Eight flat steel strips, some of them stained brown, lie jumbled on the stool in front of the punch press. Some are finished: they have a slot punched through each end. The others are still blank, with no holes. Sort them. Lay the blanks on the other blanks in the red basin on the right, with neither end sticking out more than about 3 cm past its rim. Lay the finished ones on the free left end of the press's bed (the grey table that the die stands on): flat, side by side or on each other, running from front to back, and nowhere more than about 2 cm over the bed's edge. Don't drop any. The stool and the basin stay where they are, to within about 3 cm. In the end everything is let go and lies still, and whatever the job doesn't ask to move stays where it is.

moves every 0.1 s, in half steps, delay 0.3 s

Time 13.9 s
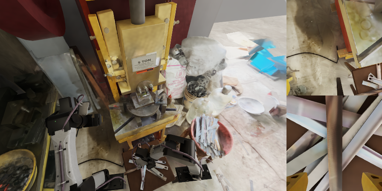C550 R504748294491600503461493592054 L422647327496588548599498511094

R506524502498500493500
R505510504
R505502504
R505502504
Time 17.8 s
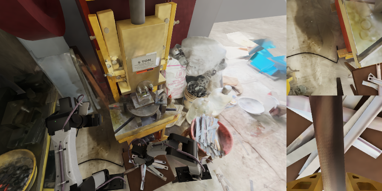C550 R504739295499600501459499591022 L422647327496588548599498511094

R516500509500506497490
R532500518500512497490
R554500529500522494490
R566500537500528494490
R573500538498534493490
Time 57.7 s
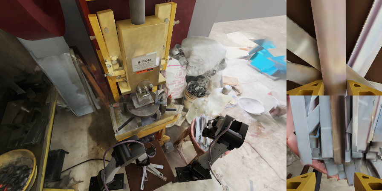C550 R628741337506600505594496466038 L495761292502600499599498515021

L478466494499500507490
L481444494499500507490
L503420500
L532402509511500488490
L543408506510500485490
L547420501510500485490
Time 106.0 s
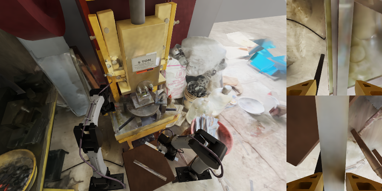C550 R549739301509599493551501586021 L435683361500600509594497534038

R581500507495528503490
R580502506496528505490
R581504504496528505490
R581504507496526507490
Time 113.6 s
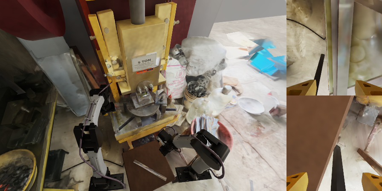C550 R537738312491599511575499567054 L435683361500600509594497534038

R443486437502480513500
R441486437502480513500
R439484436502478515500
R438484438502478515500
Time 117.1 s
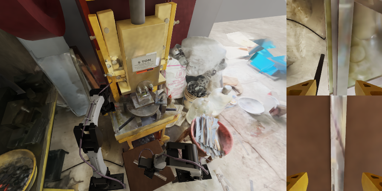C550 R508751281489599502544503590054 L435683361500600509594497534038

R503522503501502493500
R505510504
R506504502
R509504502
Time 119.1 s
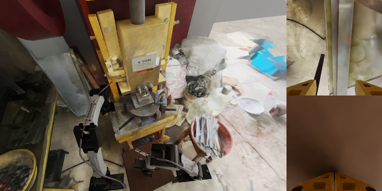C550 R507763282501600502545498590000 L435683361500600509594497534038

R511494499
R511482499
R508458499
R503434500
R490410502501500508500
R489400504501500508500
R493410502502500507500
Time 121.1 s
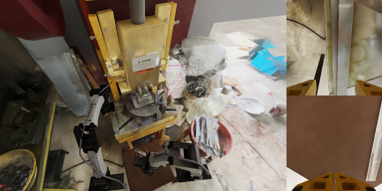C550 R508742282501600502544498590000 L435683361500600509594497534038

R507506514500500503540
R513510527503500505540
R529520546505500510536
R545528558506500508515
R549526548504498501507
R545524539506496500500
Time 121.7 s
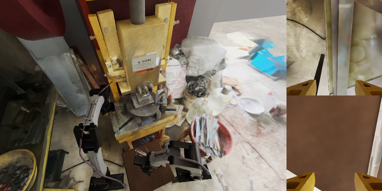C550 R507742283497600502545500589043 L435683361500600509594497534038

R538520536506494502500
R538520536506496502500
R537518530
R533516520504496498500
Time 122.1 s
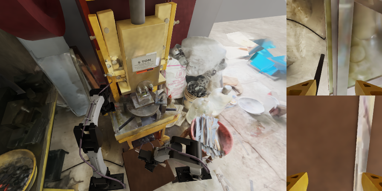C550 R511745291491600504546500589054 L435683361500600509594497534038

R530514518
R531516516501498498500
R530516518
R532516515501500498500
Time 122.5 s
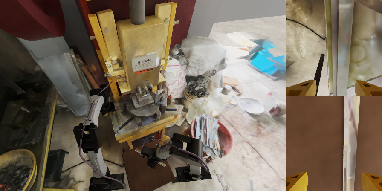C550 R513746295488599506545500589054 L435683361500600509594497534038

R530518511
R530516505
R527514500
R525514498
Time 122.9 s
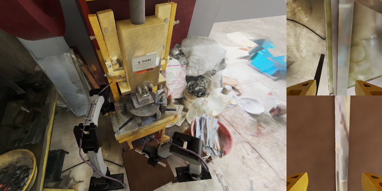C550 R514747299486599508545500589054 L435683361500600509594497534038

R524514497
R524514497
R524514497
R520512496
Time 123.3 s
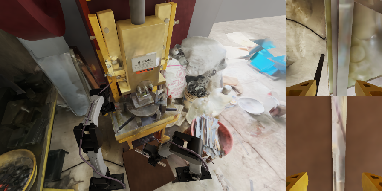C550 R514747299486599508545499589054 L435683361500600509594497534038

R513508498
R508506497
R507506498
R504506498
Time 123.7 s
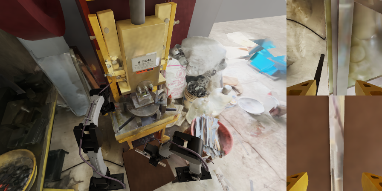C550 R516748299487599508545499589054 L435683361500600509594497534038

R504504498
hold
hold
hold
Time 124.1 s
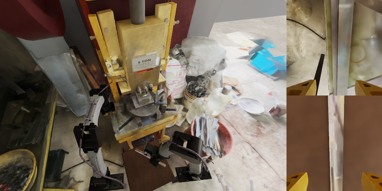C550 R517749299487599507545499589054 L435683361500600509594497534038

hold
R500530500497500492500
R502560501493500483500
R499558504493500483500
R484542510495500490500
R475534513498500496500
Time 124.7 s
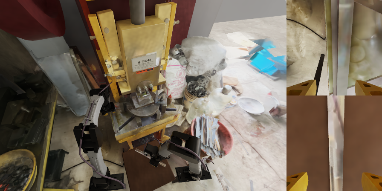C550 R519752298491599506545499589054 L435683361500600509594497534038

R478522510
R485510508
R481498510
R479496508
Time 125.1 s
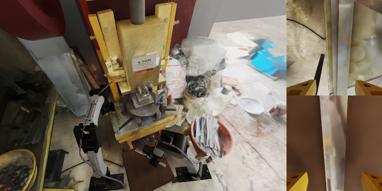C550 R520761298501600501545498589054 L435683361500600509594497534038

R479502508
R482506508502500501500
R486508507
R490510505498500499500
R492510503
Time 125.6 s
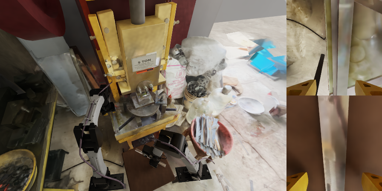C550 R519762298501600501545498589054 L435683361500600509594497534038

R492512503500500497500
R492512503
R492512503
R492512503500500500460
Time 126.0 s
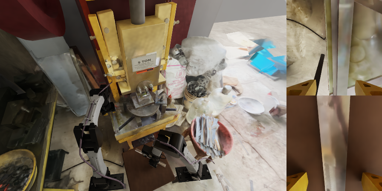C550 R519763299502600501545498589054 L435683361500600509594497534038

R492512503500500500460
R500500500500500500468
R500500500500500500480
R500500500500500500480
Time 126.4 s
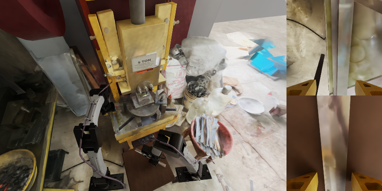C550 R519763299502600501545498589027 L435683361500600509594497534038

R500500500500500500480
R500490500
R500478500
R500456500
R496436502
R486416507502500507490
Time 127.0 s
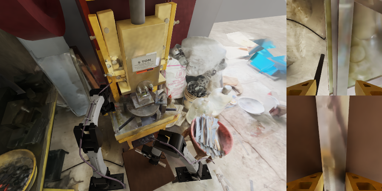C550 R519763299502600501545498589021 L435683361500600509594497534038

R483408507503500508490
R482412508503500508490
R479422508505500510490
R476446509505500510490
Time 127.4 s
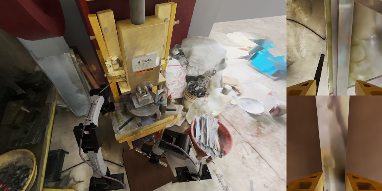C550 R520754298505600500545498589021 L435683361500600509594497534038

R474464512505500510490
R476476509503500508490
R479480508503500508490
R479480508503500508490
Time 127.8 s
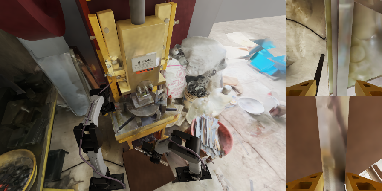C550 R520746298504600500545498589021 L435683361500600509594497534038

R481480507502500507490
R481482507503500505490
R488488505
R496494502
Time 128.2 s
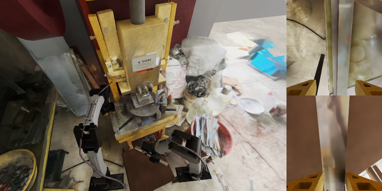C550 R520745299503600500545498589021 L435683361500600509594497534038

hold
hold
hold
R514500505498504499490
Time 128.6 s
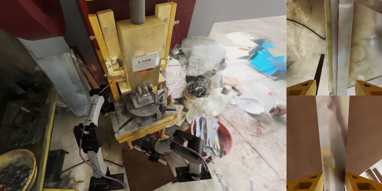C550 R518743299501600501545498589021 L435683361500600509594497534038

R531498514498508499490
R557498520497514495490
R582502521495518490490
R597508516492518488490
R599508515492518488490
R599506512491518489490
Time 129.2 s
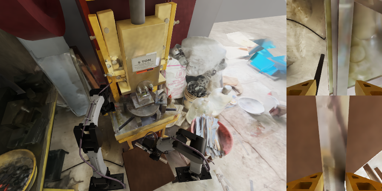C550 R521741303501600502551498586021 L435683361500600509594497534038

R597506510489518491490
R597506508489520491490
R595506506488520492490
R595506504487520494490
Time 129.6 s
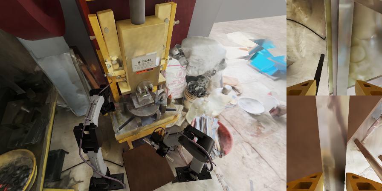C550 R535741308505600498562498578021 L435683361500600509594497534038

R594508502487520494490
R594508499487518497490
R592508498489518498490
R590506497489518501490
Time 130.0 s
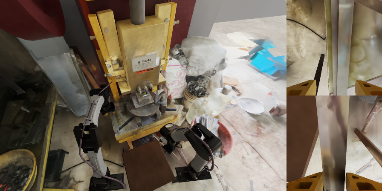C550 R549740313506600493574500567021 L435683361500600509594497534038

R588506497489518501490
R586508496490518502490
R582508500492516503490
R581510504493516505490
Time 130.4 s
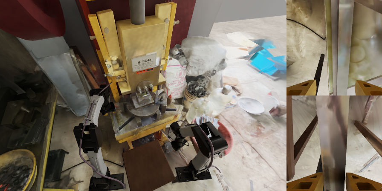C550 R562740316505599490583501555021 L435683361500600509594497534038

R579510510493516505490
R577512512493516505490
R576514513496514505490
R575514512496514505490
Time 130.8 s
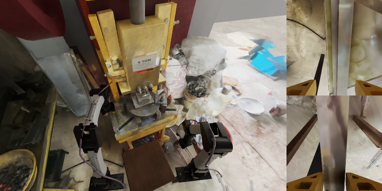C550 R578740319501599488592504539021 L435683361500600509594497534038

R575516512496516505490
R573518513497516503490
R573518513496516502490
R572520512496516502490
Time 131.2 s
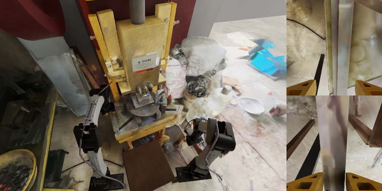C550 R592740324498599490596504527021 L435683361500600509594497534038

R573520513496516502490
R572522512496518502490
R570524514497518503490
R570526514497518503490
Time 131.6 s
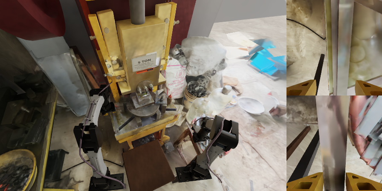C550 R606741329498600493599503515021 L435683361500600509594497534038

R570528514496518502490
R569530515497518500490
R569532515497518500490
R570534514496520502490
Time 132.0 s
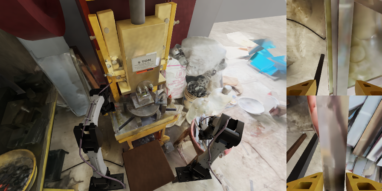C550 R619742334498600495600502503021 L435683361500600509594497534038

R569536512496522502490
R569540512499522502490
R568542514499522502490
R567548511497522503490
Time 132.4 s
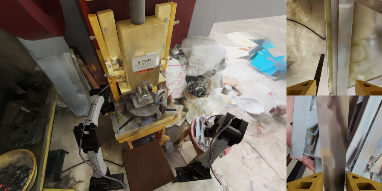C550 R632743339500600498600500493021 L435683361500600509594497534038

R565552511496522502490
R559556509496522502490
R553558506497520503490
R537558500496518505490
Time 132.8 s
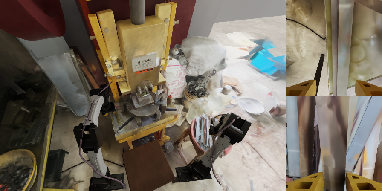C550 R646746344502600500598498483021 L435683361500600509594497534038

R527560494496514505490
R511556491495510506490
R505554488493508505490
R499548486495506506490
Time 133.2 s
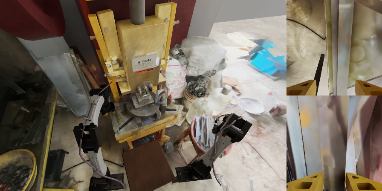C550 R655751348503600502596497474021 L435683361500600509594497534038

R498546485495504506490
R498540485496504505518
R496536486496504505518
R495534488496504505515
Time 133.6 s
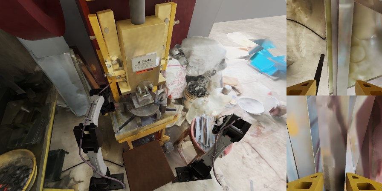C550 R657755348503600501596498472021 L435683361500600509594497534038

R495534485496504505500
R495534488496502505500
R493534486496502505500
R493518486496502505500
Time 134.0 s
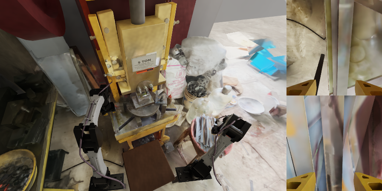C550 R657755348503600501596498471038 L435683361500600509594497534038

R494494489
R489464488
R485442484501500498500
R473418473
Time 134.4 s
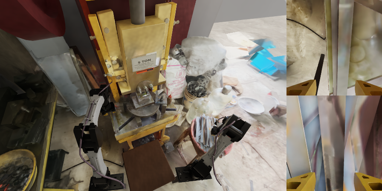C550 R657758347501600499596499470038 L435683361500600509594497534038

R468398470507500492500
R467404468507500492500
R465420467505500494500
R476452476504500495500
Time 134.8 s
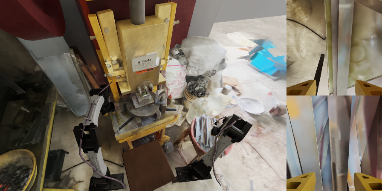C550 R653753344501600499595499470038 L435683361500600509594497535038

R486472485
R492482493
R494482495
R495482496
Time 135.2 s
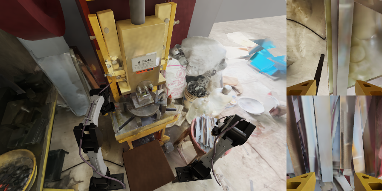C550 R649743339503600501595498470038 L435683361500600509594497535038

R495482496
R498484499
R500488500
R500496500
